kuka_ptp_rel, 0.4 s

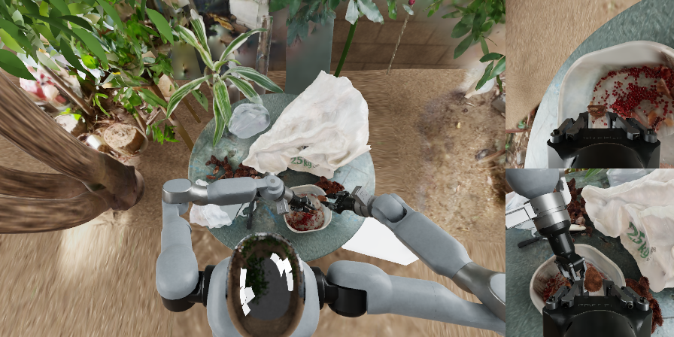R joints -43 -14 -18 128 65 -22 -24, 341 -254 198, 37 50 -79, 80 -60 0, 30. L joints 9 -71 63 -91 21 -10 38, 332 -233 57, -11 -69 -72, -16 72 -67, 28. Camera -19 13 1313, 41 2 -91, 2 -100 -2

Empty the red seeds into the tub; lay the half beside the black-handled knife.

R: PTP_REL {A1 -0.35, A2 -0.07, A3 0.29, A4 0.00, A5 0.07, A6 0.10, A7 0.04}
R: GRIP(23.7)
L: PTP_REL {A1 8.71, A2 -1.03, A3 -11.51, A4 1.06, A5 -25.14, A6 30.22, A7 6.17}
L: GRIP(21.6)
